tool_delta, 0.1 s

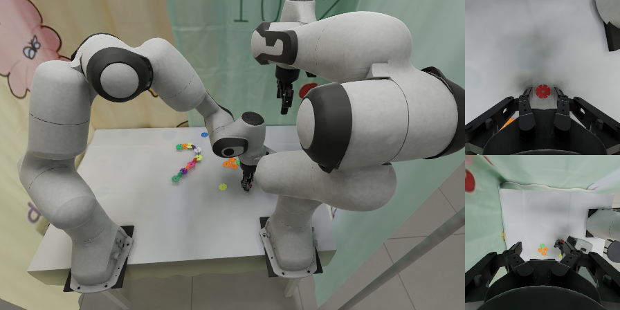R 170 554 745, -1 100 0, 4 0 -100, 85. L 62 841 619, 0 100 0, -33 0 -94, 43. Camera 863, 0 74 67, 100 0 0

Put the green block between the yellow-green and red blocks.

L499499498500500500499
